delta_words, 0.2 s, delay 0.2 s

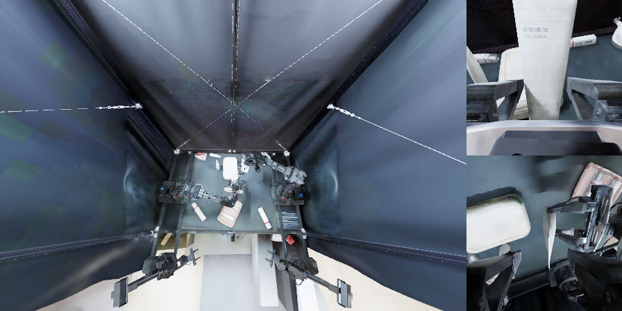R 68 1001 359, -38 89 -24, -13 -31 -94, 60. L 31 1113 308, 10 34 94, 98 11 -14, 45. Camera 1254, 2 90 44, 100 -2 0

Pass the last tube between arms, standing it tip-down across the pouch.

R left 23 down 48 near 23 tipaway 6 ccw 1 open 1 L right 0 tipaway 0 close 45
